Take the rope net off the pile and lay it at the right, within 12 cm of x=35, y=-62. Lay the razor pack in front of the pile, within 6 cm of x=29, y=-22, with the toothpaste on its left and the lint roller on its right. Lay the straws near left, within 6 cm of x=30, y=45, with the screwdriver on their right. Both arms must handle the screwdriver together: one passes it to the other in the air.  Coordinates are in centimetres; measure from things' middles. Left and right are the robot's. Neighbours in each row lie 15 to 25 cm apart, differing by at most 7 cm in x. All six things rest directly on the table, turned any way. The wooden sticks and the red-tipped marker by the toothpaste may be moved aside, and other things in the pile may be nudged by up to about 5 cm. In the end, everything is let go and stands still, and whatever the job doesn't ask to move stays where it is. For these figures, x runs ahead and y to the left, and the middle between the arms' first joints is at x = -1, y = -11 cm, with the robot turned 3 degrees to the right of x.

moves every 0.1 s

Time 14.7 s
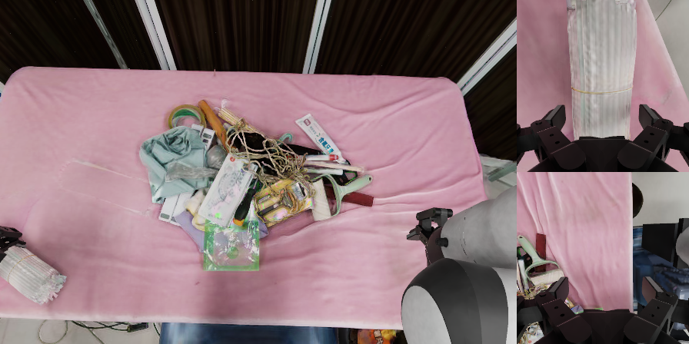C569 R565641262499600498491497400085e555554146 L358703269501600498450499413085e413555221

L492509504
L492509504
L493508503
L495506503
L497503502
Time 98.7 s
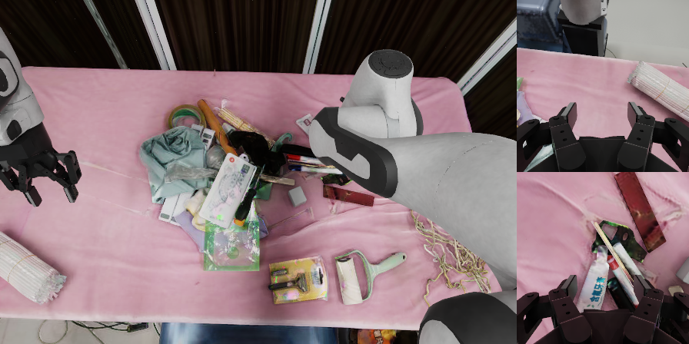C569 R556694342503600503433504426066e559570238 L402659295507582443401499488060e426555227

R480514540497515502500
R481513537498514503500
R483513533498513503500
R484512529498511503500
R486512524498509504500
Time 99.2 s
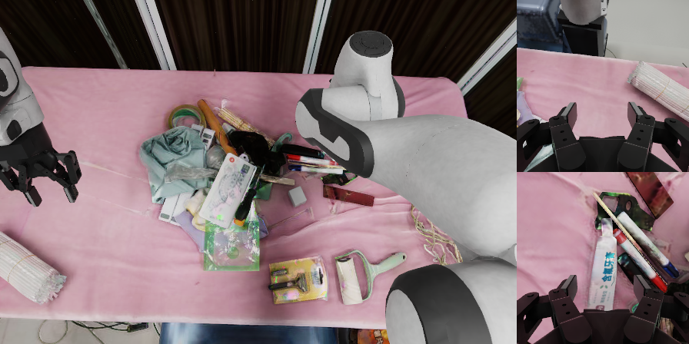C569 R551695351504600503422505437066e556577244 L402659295507582443401499488060e426555227

R487512521498507504500
R488512518497506504500
R489511516497506504500
R489511516498506504500
R489511516498506504500
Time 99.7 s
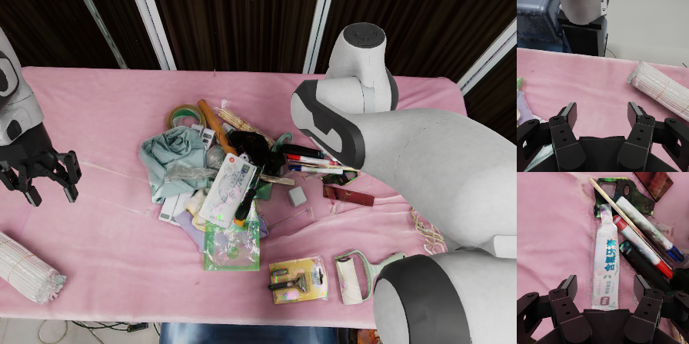C569 R549695356504600503418505443066e555580247 L402659295507582443401499488060e426555227

R489511514498505504500
R490511512498504504500
R491511509498502504500
R493511507497502504500
R493510506497501504500
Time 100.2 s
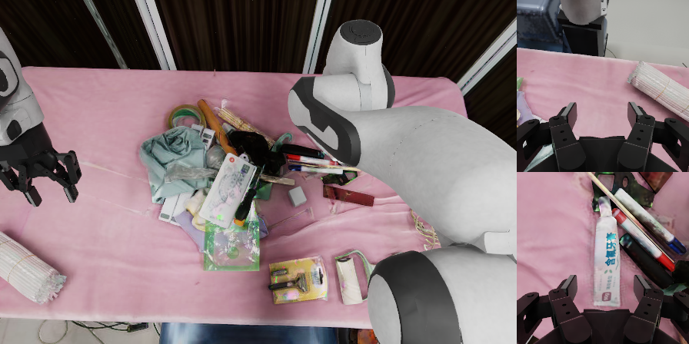C569 R548695357504600503417505445066e554582248 L402659295507582443401499488060e426555227

R494510506497501504500
R493510506498501504500
R493511506498501504500
R493511506498501504500
R493511506498501504500
R493510506498501504500
R493510506498501504500
R493510506498501504500
R493510505498501504500
R493511505498501504500
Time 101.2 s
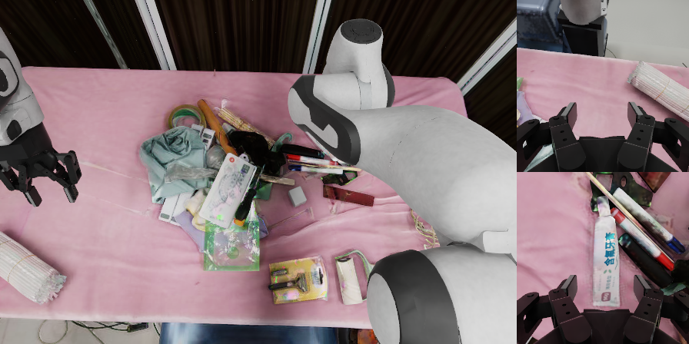C569 R548696357503600502416504445066e554582248 L402659295507582443401499488060e426555227

R495509506498500503500
R495507506
R496505506
R496504505
R496504505
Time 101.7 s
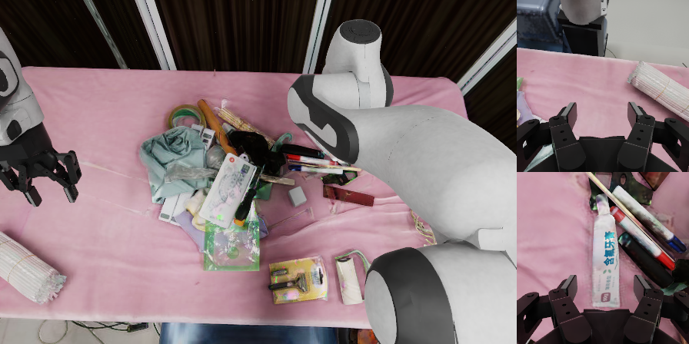C569 R547697358503600501416503446066e554583249 L402659295507582443401499488060e426555227

R496505504
R496505504
R496505504
R496505504
R496505504
R497505504
R498504504
R499502503
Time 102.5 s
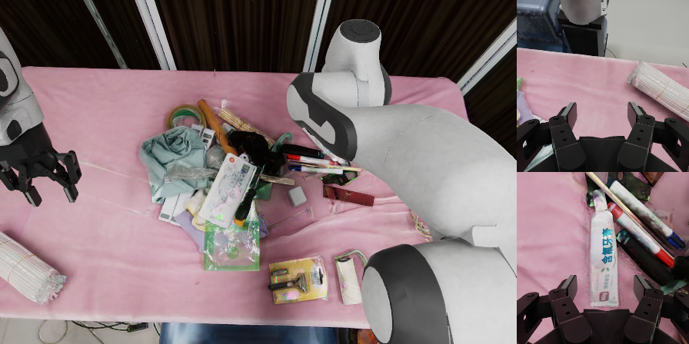C569 R546698359501600500416501446066e554585250 L402659295507582443401499488060e426555227

hold
hold
R500498499
R500498499
R501498499
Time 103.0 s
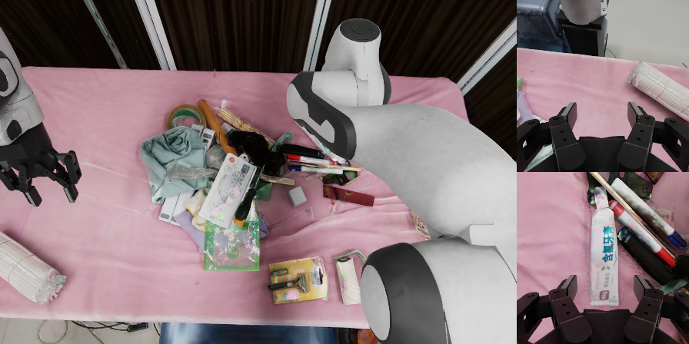C569 R546698359501600500416501446066e554586251 L402659295507582443401499488060e426555227

R501498499
R500510500
R499521501
R498529501
R498532503
R499531504
R500528505
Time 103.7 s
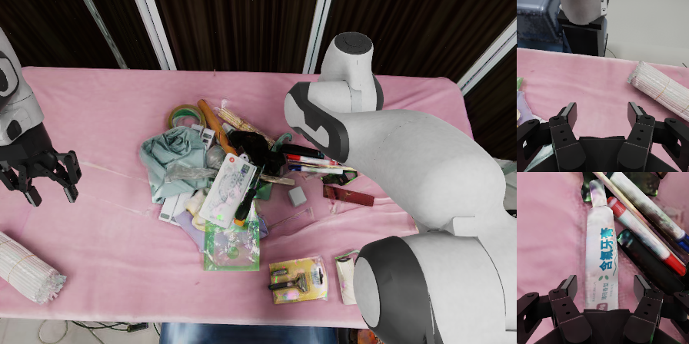C569 R546708358501600498416500445066e554590253 L402659295507582443401499488060e426555227

R500526505
R500525505
R500517505
R500509504
R500503504
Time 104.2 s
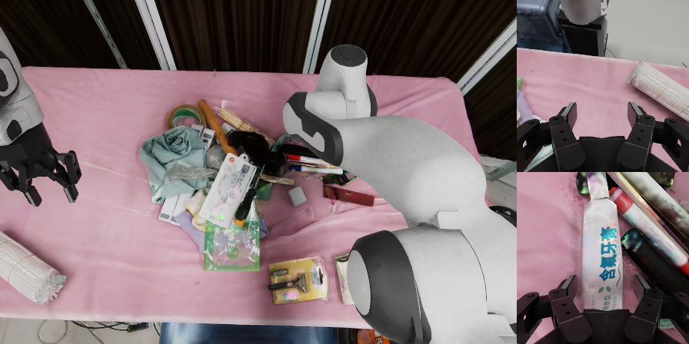C569 R546715359501600498416500445066e554595256 L402659295507582443401499488060e426555227

R500499504
R500499503502500500460
R500499503502500500460
R500500502502500500460
R497501500502500500460
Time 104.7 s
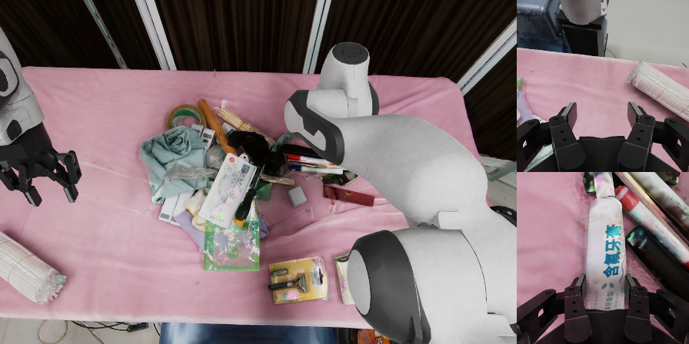C569 R547714360501600500416501446042e554595256 L402659295507582443401499488060e426555227

R495503498501500501460
R495503498501500501460
R495503498501500501460
R495503498
R495503498
R495503498
R495503498
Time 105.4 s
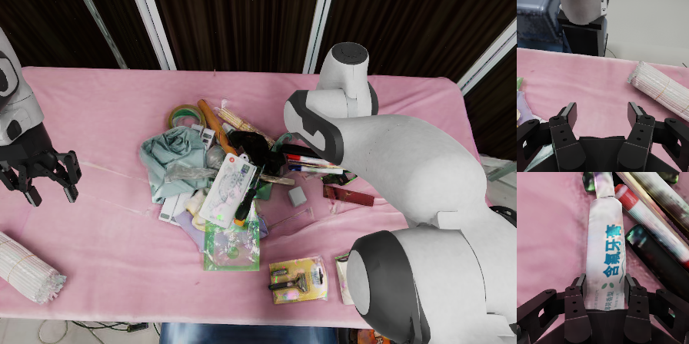C569 R546714360501600500416501445041e553595256 L402659295507582443401499488060e426555227

R492500505
R488496513
R488484515
R489473517
R496457512
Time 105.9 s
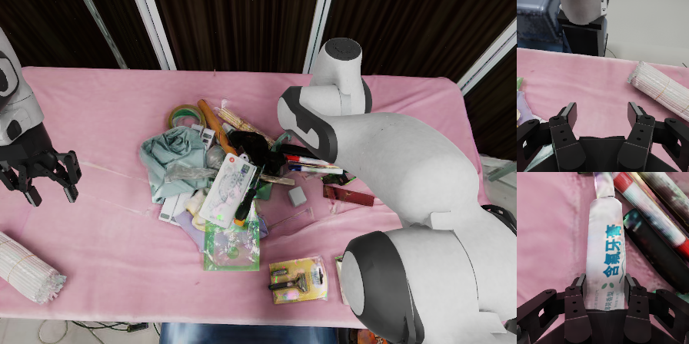C569 R542712363500600501417501444041e552596256 L402659295507582443401499488060e426555227

R503444507
R507442501
R509443496
R509457493498502499490
R509472492498502499490
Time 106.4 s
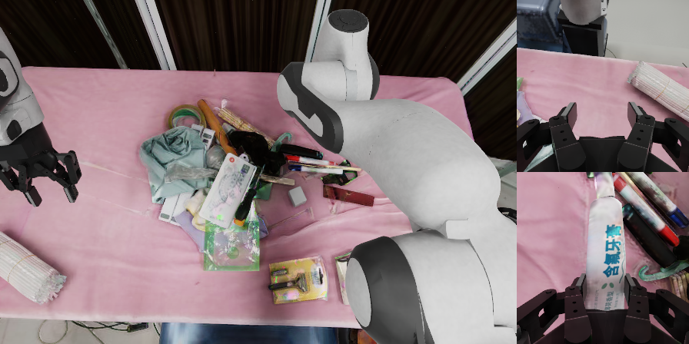C569 R541697366500600502417501444041e552591254 L402659295507582443401499488060e426555227

R509483492498502499490
R509490492498502499490
R509490492498502499490
R509490492498502499490
R509489493
R509489493
R509489493
R509489493
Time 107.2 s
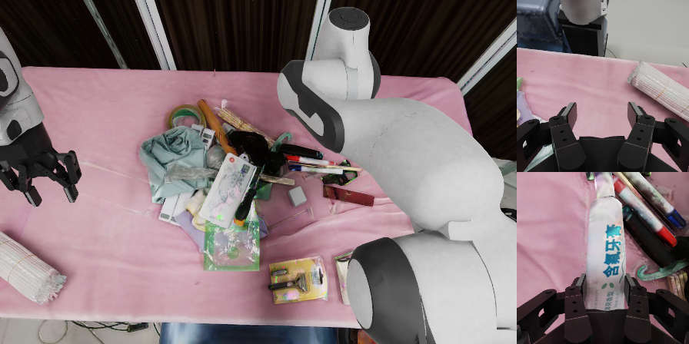C569 R541697365500600502417501444041e552590253 L402659295507582443401499488060e426555227

R509489493
R508489494
R506489495
R503492496
R501496496
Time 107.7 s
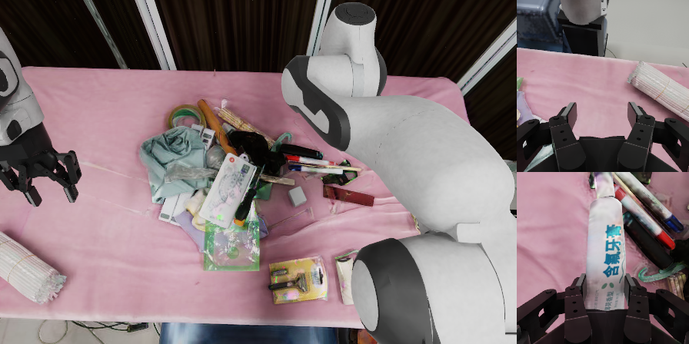C569 R543694365500600500417500445041e553589253 L402659295507582443401499488060e426555227

R500498497
R500499497
R500499497
R500499498
R500498498
R500498498
R500498498
R500498498
R500498498
R500498498
R493496487500498499490
R485493477500495499490
R478491466501492499490
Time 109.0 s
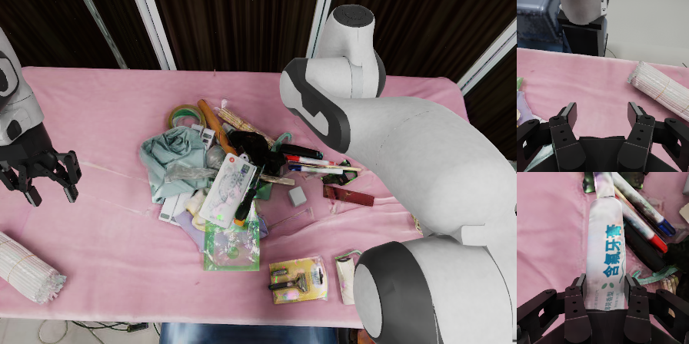C569 R540694361500600499417499444041e552586251 L402659295507582443401499488060e426555227

R475488460501490499490
R475488456502488498490
R483490465502489498490
R484490466502488498490
R484491466502488499490
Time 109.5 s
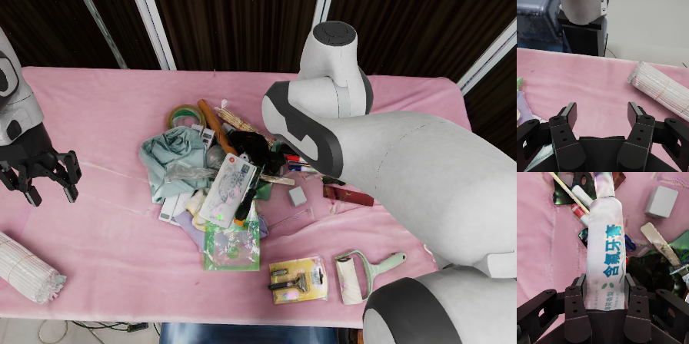C569 R531690347500600499423499437041e550575242 L402659295507582443401499488060e426555227

R481491464502487499490
R485493472502488499490
R484492470502488499490
R483491469502487499490
R480490466502486499490
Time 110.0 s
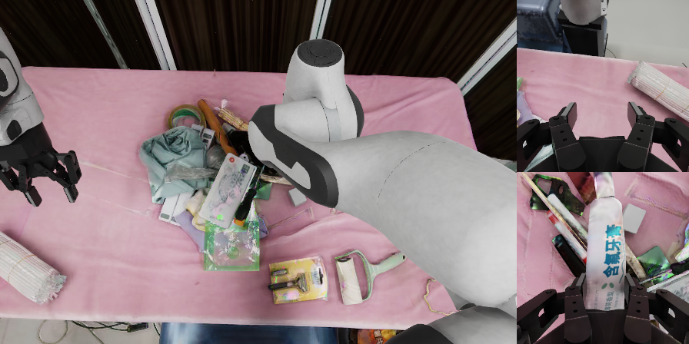C569 R523688335499600498430498429041e549567235 L402659295507582443401499488060e426555227

R484491473503488498490
R483491472503488498490
R481492470503488499490
R479493467503487499490
R483494474503488499490
